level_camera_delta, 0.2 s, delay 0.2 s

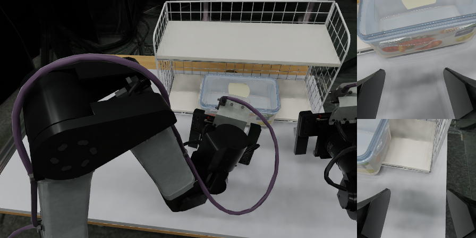R 284 495 378, 1 30 95, 100 -6 0, 87. L 76 513 393, 28 23 93, 95 10 -30, 86. Camera 563, -5 76 65, 100 6 0

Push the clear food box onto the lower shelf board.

R525478516503517507501 L542490526507485488501
